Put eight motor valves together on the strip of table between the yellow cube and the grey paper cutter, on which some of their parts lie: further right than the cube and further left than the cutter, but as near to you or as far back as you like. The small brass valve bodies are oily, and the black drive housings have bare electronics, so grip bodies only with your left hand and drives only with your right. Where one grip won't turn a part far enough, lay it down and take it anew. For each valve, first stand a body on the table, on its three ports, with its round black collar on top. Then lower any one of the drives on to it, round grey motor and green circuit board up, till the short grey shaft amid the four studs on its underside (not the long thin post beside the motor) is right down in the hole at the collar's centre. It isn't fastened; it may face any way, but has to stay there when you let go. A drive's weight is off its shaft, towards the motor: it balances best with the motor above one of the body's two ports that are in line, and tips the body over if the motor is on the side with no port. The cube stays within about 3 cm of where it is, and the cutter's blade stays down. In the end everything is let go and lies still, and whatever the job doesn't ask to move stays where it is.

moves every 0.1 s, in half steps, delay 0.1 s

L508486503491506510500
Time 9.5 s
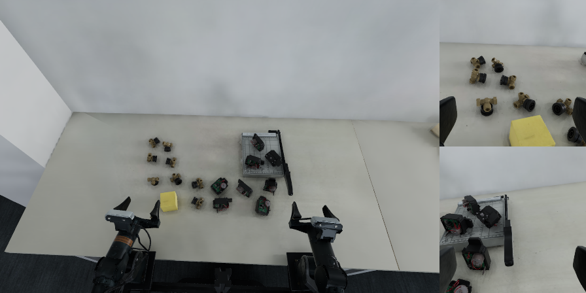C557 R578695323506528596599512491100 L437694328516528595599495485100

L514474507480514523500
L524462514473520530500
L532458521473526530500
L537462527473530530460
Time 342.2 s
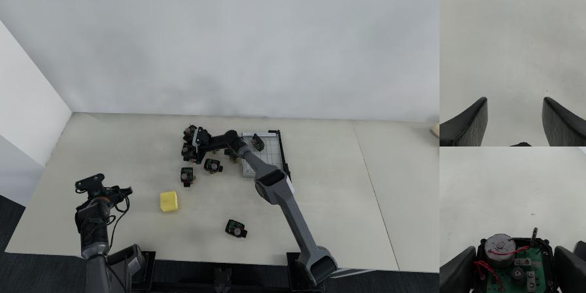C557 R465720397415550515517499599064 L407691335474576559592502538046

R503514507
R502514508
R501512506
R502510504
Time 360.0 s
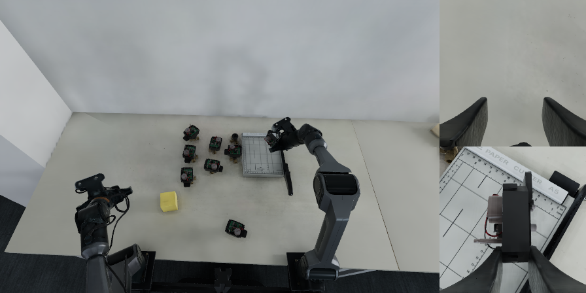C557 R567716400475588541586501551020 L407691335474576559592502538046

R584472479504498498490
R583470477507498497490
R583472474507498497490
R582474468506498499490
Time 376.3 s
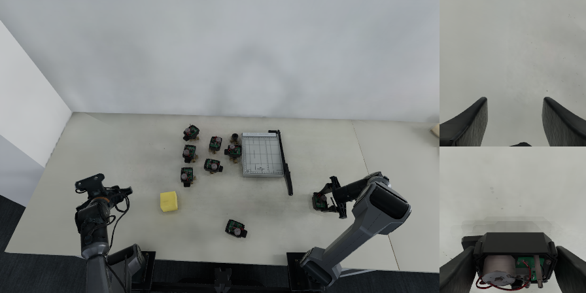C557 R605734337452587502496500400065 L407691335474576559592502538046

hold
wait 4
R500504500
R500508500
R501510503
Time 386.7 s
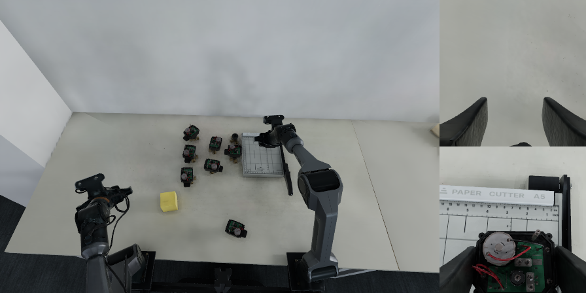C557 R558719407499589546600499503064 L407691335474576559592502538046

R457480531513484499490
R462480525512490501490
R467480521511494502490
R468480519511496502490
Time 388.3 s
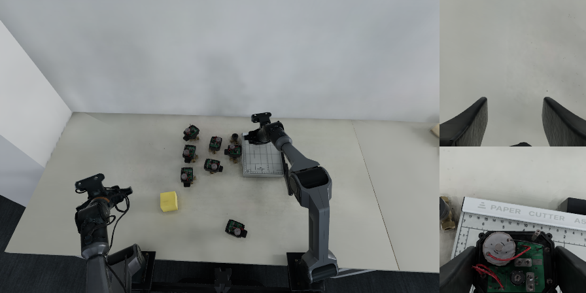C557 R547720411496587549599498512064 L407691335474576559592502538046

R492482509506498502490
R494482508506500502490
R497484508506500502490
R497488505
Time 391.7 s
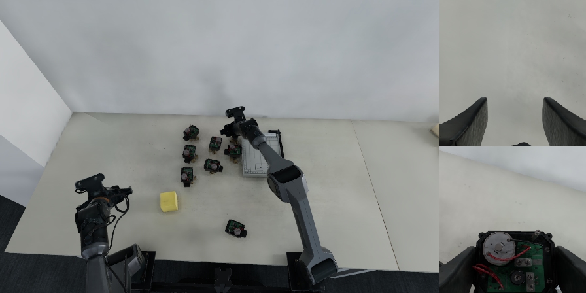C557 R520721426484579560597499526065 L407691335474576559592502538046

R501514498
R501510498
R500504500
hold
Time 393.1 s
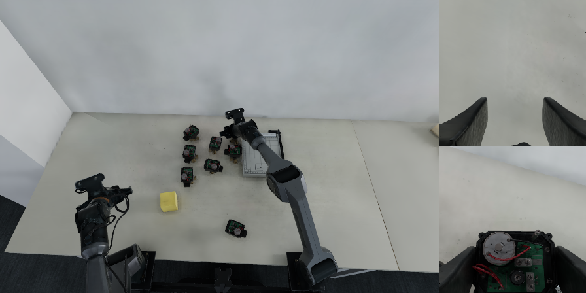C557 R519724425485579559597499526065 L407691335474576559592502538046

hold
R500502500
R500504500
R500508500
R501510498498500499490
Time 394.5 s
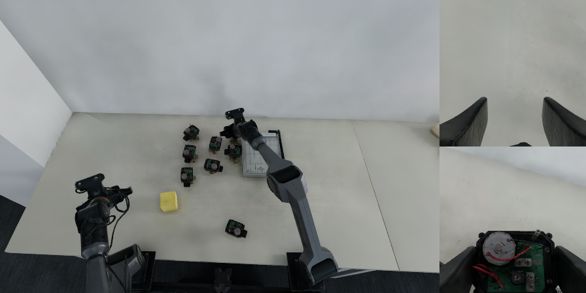C557 R519723426485579560597499526065 L407691335474576559592502538046

R502498501500500500490
R503504499
R502506501498500499490
R502504501
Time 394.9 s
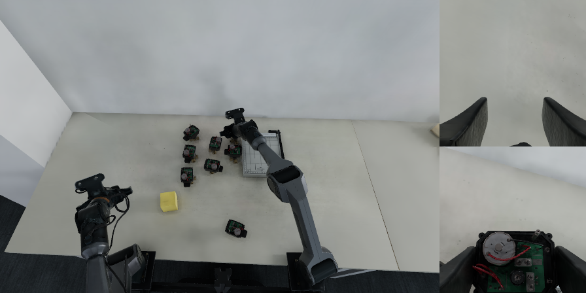C557 R519723425485579560597499526065 L407691335474576559592502538046

hold
hold
hold
hold
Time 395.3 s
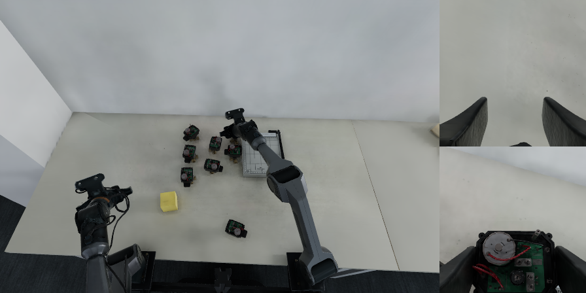C557 R519723425485579560597499526065 L407691335474576559592502538046

hold
R501506498
R501510498
R499512497
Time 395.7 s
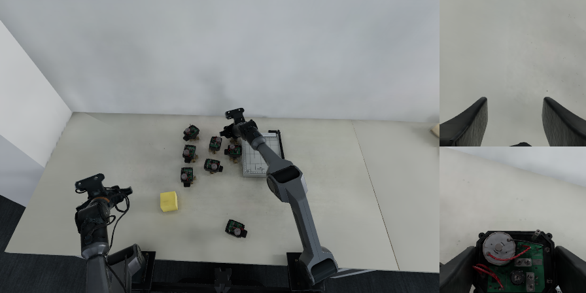C557 R519723426485579560597499526065 L407691335474576559592502538046

R502516497497500498490
R502518497
R502518497
R502518497
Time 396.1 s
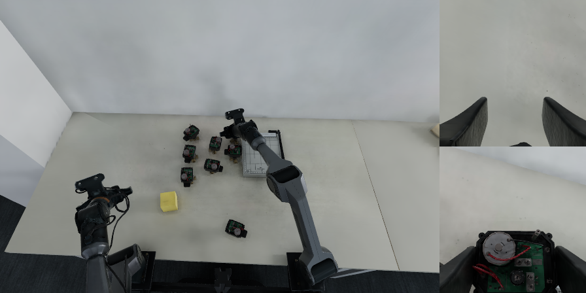C557 R519724426485579559597499526065 L407691335474576559592502538046

R502518497
R502516497
R502516497
R502516497
R500500500500500500490
hold
hold
hold
R499488502502500501490
R499474502503500502490
R499476502
R499478502
R499484502
R500490500500500500490
R501496498
R501494498
R498494499
R500494500
R500494500
R501494498
R500494500
R500496500
R500494500
R500494500
R498496499
R500496500
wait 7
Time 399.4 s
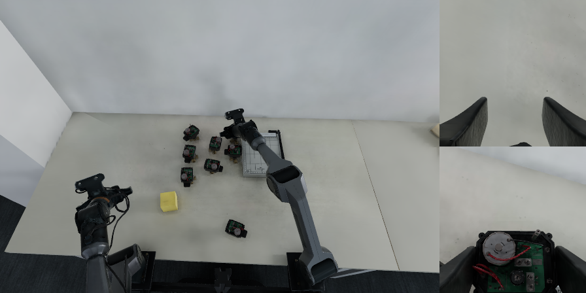C557 R520724425485579559597498526065 L407691335474576559592502538046

hold
R499496502
R499496502
R499496502
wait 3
R499498502
R498498503
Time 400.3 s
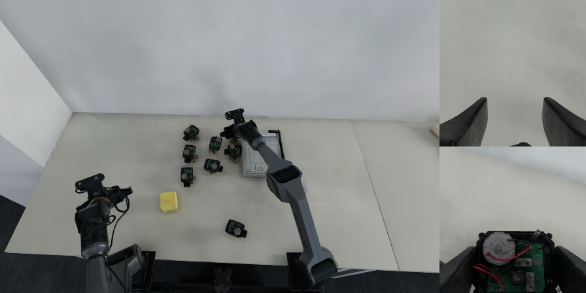C557 R520724425485580559597498526065 L407691335474576559592502538046

R496498502
hold
hold
hold
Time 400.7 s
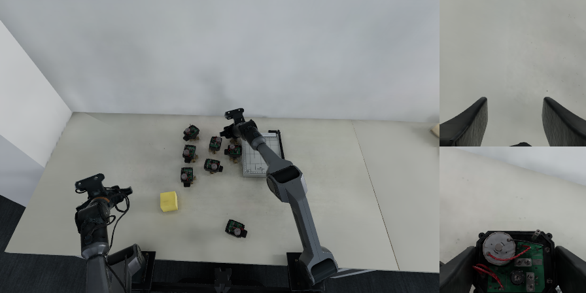C557 R520723425485579559597498526065 L407691335474576559592502538046

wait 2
R500504500
R503506499
R503508499
R503508499
R501506498
R501506498
R501506498
R501506498
R501506498
R501506498
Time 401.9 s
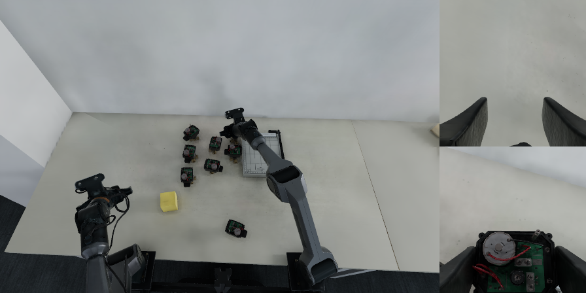C557 R519723426485579559597499526065 L407691335474576559592502538046

hold
hold
hold
hold
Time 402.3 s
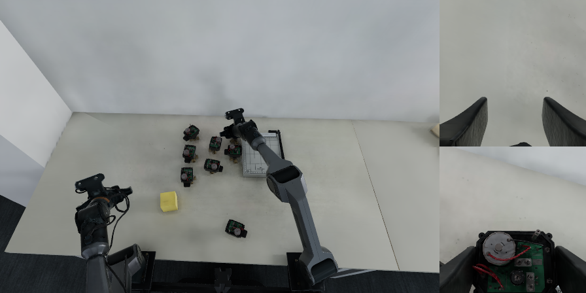C557 R519724425485579559597499526065 L407691335474576559592502538046

R500504500
R500508500498500499490
R500510500
R501512498
R501514498497500498490
R501518498
R501516498
R501516498
R501516498
R501516498
R500500500500500500490
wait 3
R499490502502500501490
R499476502503500502490
R498466503506500502490
R498456503508500503490
R514440500508502503490
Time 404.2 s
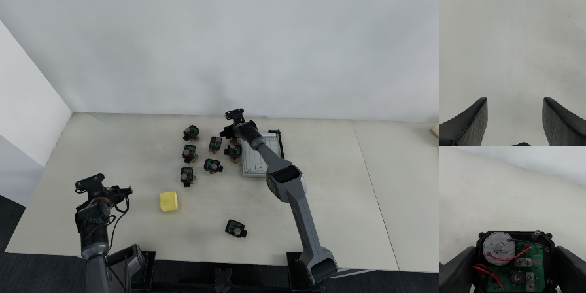C557 R519724426485579559597499526065 L407691335474576559592502538046

R531430497508504503490
R557444490502506501490
R579464486498510499490
R591482479495510497490
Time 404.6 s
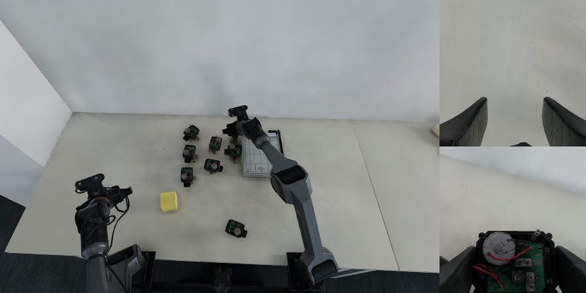C557 R524717424486578561597498524065 L407691335474576559592502538046

R590494474492510497490
R583494469491510499490
R573492470493508500490
R552486480497506501490
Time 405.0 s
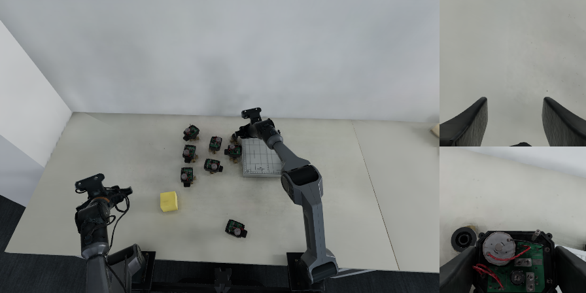C557 R539718419492583556598498518065 L407691335474576559592502538046

R541486482498506499490
R534486482498504499490
R532488481497504501490
R532488485
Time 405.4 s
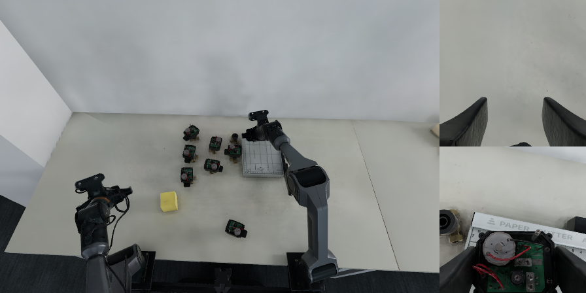C557 R545719415494584553599497516065 L407691335474576559592502538046

R526486491500504500490
R510488492
R498490492499504502490
R497490493
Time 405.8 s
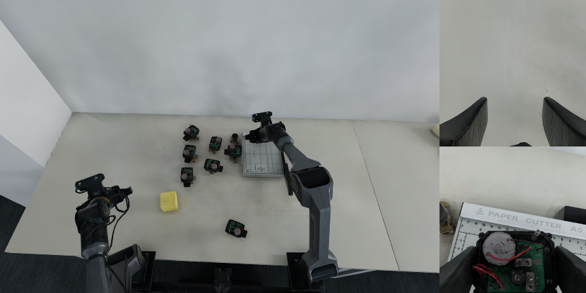C557 R548719413495585552599497514065 L407691335474576559592502538046

R492488497
R489488498
R489488498
R490488501
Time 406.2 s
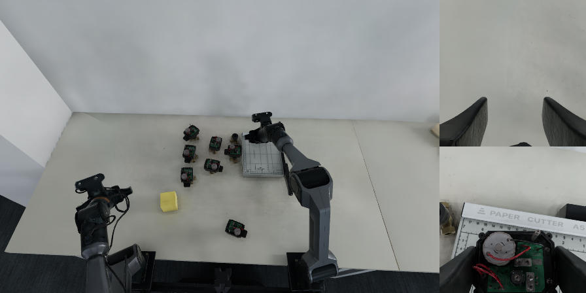C557 R548719413495585552599499512065 L407691335474576559592502538046

R492490502
R494490501
R498494499
R499496497
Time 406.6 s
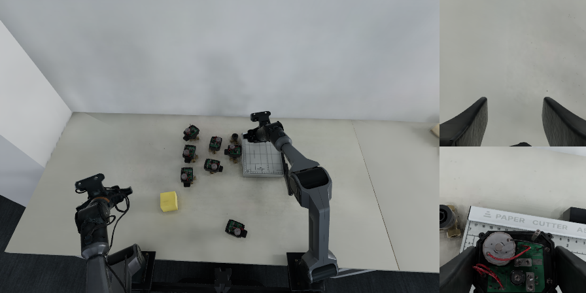C557 R546718413494585552599499513065 L407691335474576559592502538046

R501496498
R501496498
R501496498
hold
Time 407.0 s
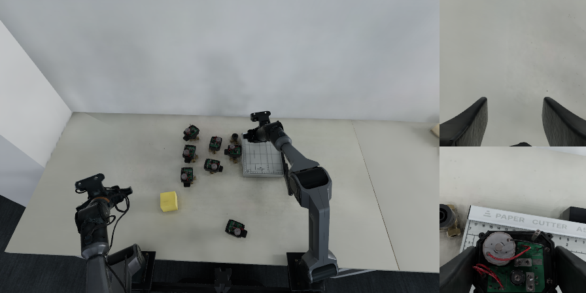C557 R546718413495585552599498513065 L407691335474576559592502538046

hold
hold
hold
R474498517504496501490
R449496533506492502490
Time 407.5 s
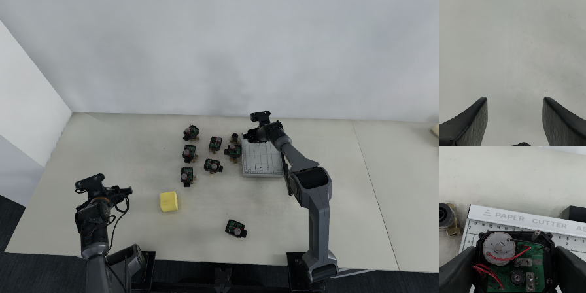C557 R546718413495585552599498513065 L407691335474576559592502538046

R453498531506492502490
R445502528506490502490
R438504531506490502490
R432504536508488503490
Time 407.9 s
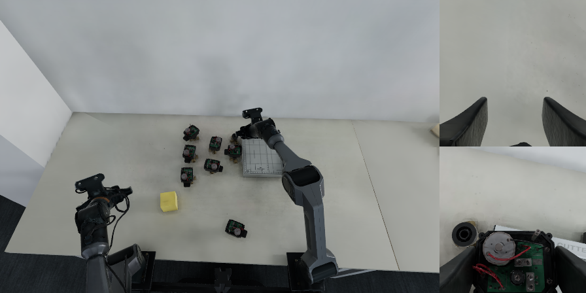C557 R538717418492583555599498517065 L407691335474576559592502538046

R453504524506492502490
R456506516504492501490
R457508514503492502490
R460506516503494502490
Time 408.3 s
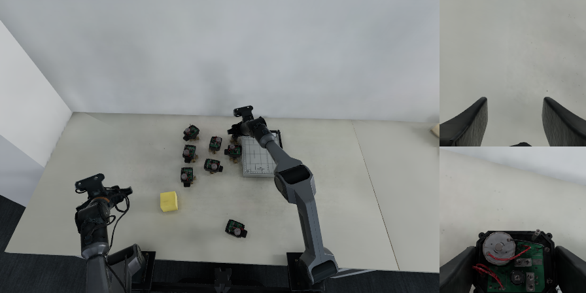C557 R528718423488581558597499522065 L407691335474576559592502538046

R471506511503494502490
R476508508
R477510506
R478510504502496501490
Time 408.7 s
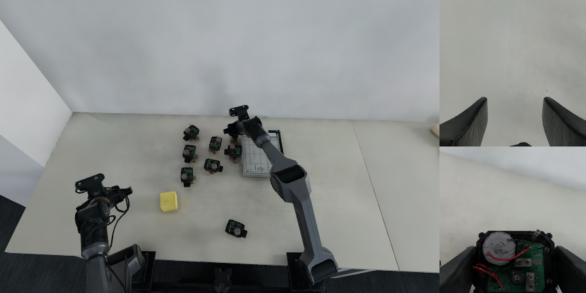C557 R523719425486580559597499525065 L407691335474576559592502538046

R482510502
R489512502
R493512503
R496510502
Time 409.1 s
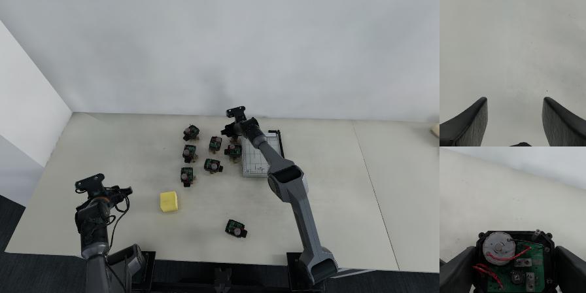C557 R521721425485580558597499526065 L407691335474576559592502538046

R495508504
R495510504
R495508504
R496504502
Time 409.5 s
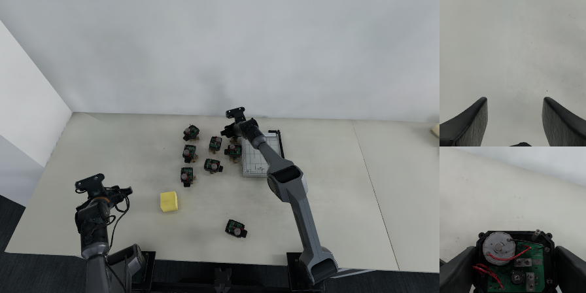C557 R520722425485580558597499526065 L407691335474576559592502538046

R498504503
R498502503
hold
hold
hold
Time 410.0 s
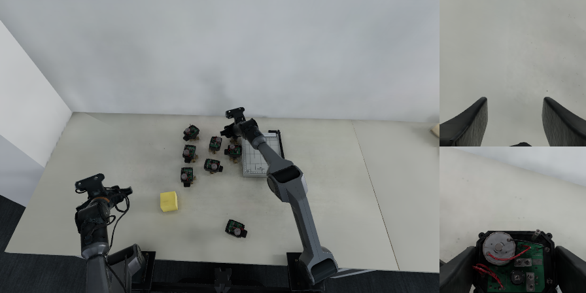C557 R520722425485580558597499526065 L407691335474576559592502538046

hold
hold
hold
R500504500
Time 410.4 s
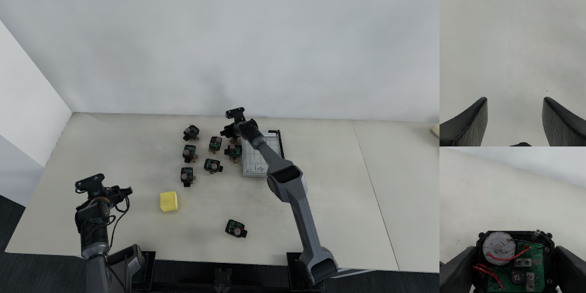C557 R520723426485579559596499526065 L407691335474576559592502538046

R498508499
R498506499
R499504497
R500502500
hold
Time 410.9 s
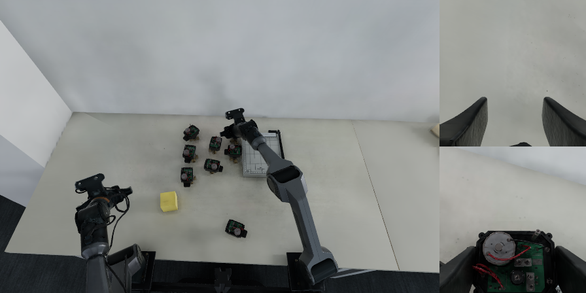C557 R520724425485580559596499526065 L407691335474576559592502538046

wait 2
R500502500
R501506498
R501508498
R501510498498500499490
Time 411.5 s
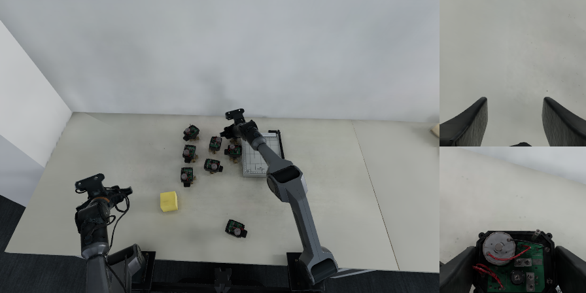C557 R520724425485579559596499526065 L407691335474576559592502538046

R501508498
R501510498
R501508498
R500506500
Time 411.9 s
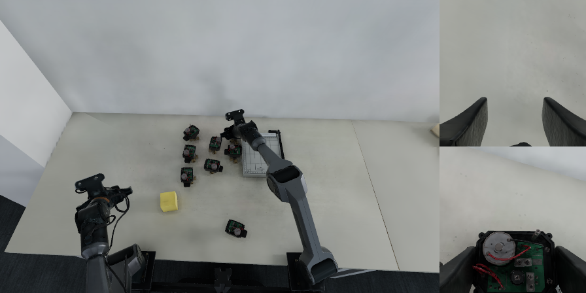C557 R520725425485580559596499526065 L407691335474576559592502538046

R500504500
hold
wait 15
R501502498498500499516
R501502498498500499516
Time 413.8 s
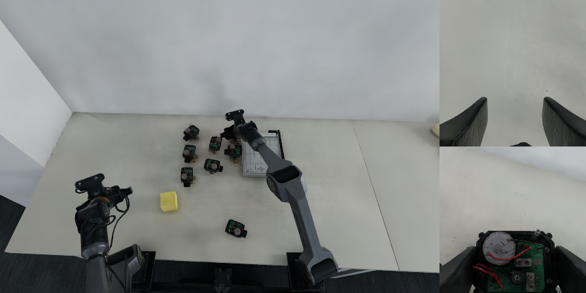C557 R520726425485580559596499526067 L407691335474576559592502538046

R501502498498500499511
hold
hold
hold
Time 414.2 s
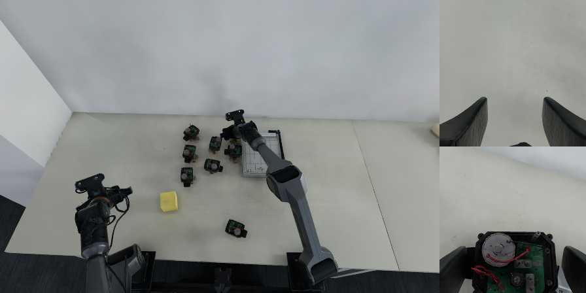C557 R520726425485580558596499526080 L407691335474576559592502538046

R503472488
R507442476
R529414464500504500500
R550392459
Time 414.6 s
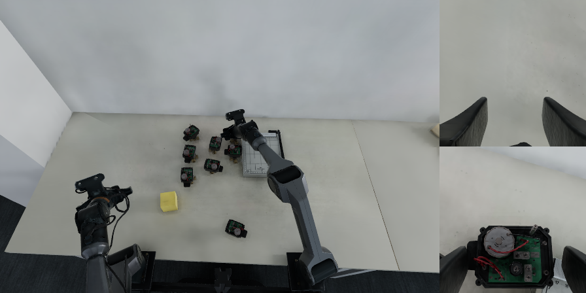C557 R521722423486581557596498526080 L407691335474576559592502538046

R572394457502508501500
R594406457502512501500
R609420453500514500500
R611428447499514502500
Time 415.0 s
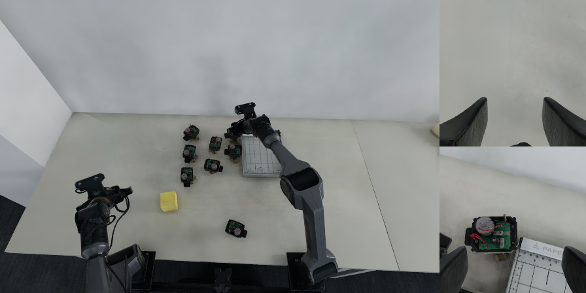C557 R531705416488580559598498522080 L407691335474576559592502538046

R596440447499512502500
R581450448501512503500
R570458450499510502500
R545474465499506502500
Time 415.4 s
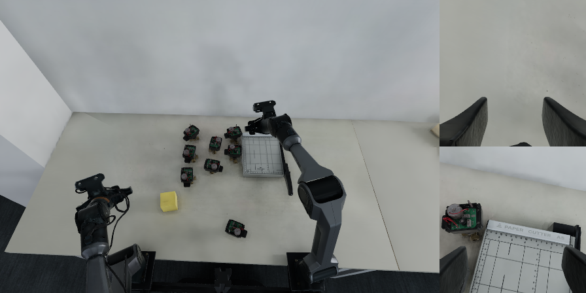C557 R547694408493579560599498515080 L407691335474576559592502538046

R545476463499506502500
R551476453499508502500
R561472445500510500500
R546478461502506501500
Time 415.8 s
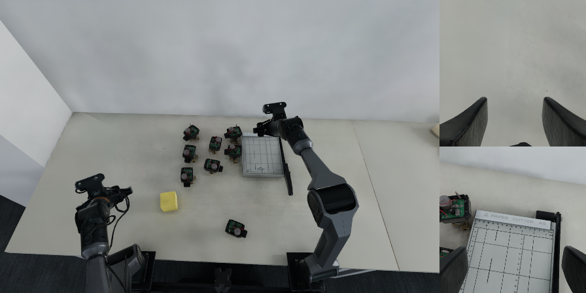C557 R554690401495580560599498511080 L407691335474576559592502538046

R545480458502506501500
R549480449500506500500
R556478439501510503500
R557476433501510503500
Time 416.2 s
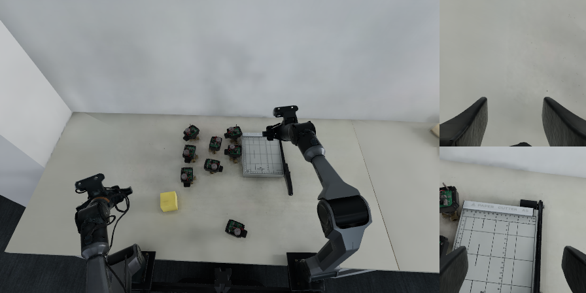C557 R562686394498579561600498507080 L407691335474576559592502538046

R555480429501510503500
R555486426501510503500
R550492423502510501500
R546494420500510500500
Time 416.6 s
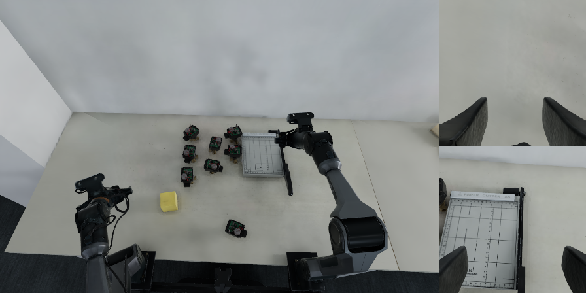C557 R571682382501579562600498501080 L407691335474576559592502538046

R544496421502510501500
R542498420502510501500
R540504419501510503500
R536508418501510503500
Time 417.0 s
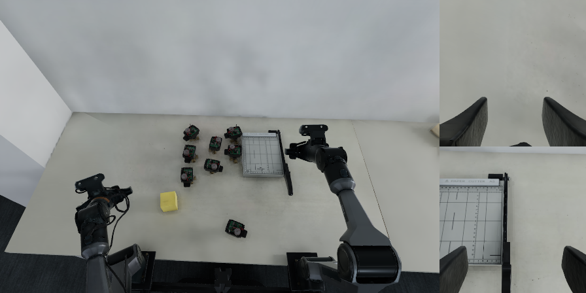C557 R579680369505578562600498495080 L407691335474576559592502538046

R532514418499510502500
R528520415499510502500
R525522416501510503500
R523528416502510501500
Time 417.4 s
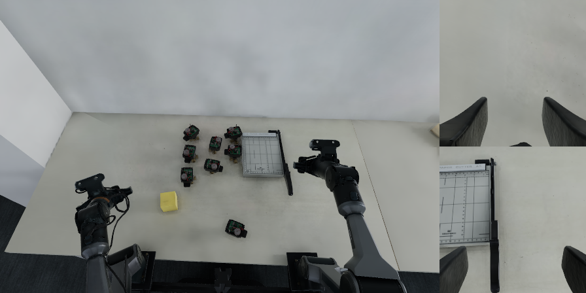C557 R584682355508578562599498489080 L407691335474576559592502538046

R518530416502510501500
R515532424502510501500
R510524446502508501500
R506524456499506502500
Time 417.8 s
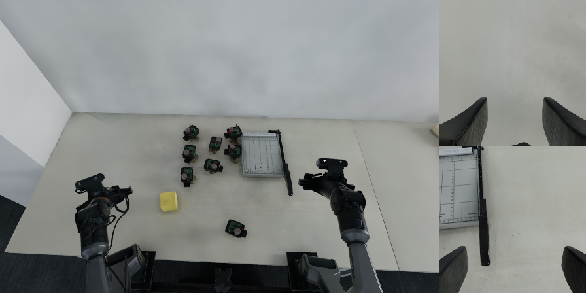C557 R587686342512577563599498484080 L407691335474576559592502538046

R504522462
R504524462501506503500
R504524466
R502520472
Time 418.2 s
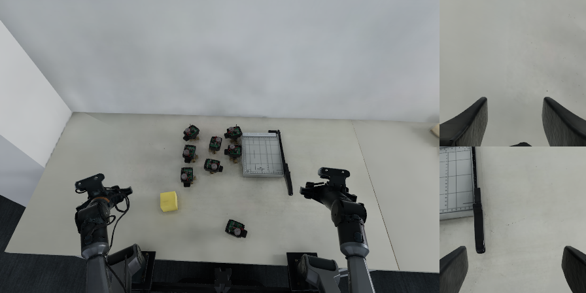C557 R588689336513577563598498481080 L407691335474576559592502538046

R500516478500504500500
R500514483
R501514481
R501516481499502502500
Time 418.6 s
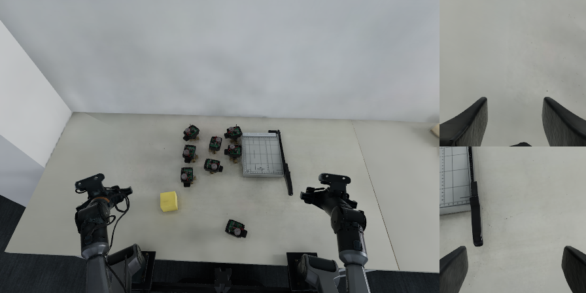C557 R589690333514577563598499479080 L407691335474576559592502538046

R501514481
R502512487
R498510492
R499508494
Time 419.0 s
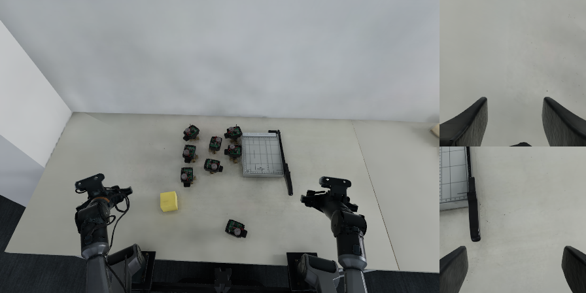C557 R589691331515577562598498479080 L407691335474576559592502538046

R498508496
R498506496
R498506496
R498504496
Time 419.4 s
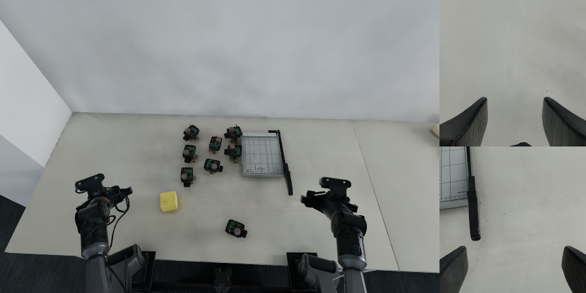C557 R589692331515577562598498479080 L407691335474576559592502538046

R499504497
hold
hold
hold
